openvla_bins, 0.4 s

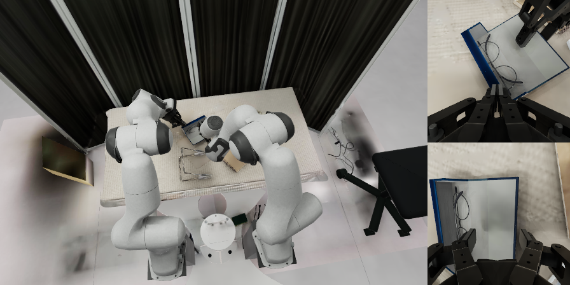R -60 -42 1409, -20 14 97, 48 87 -3, 60. L -179 -110 1424, 61 37 70, 5 87 -50, 2. Camera 1255, -2 -48 -88

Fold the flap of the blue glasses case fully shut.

123 115 118 128 128 128 179 128 128 128 128 128 128 4
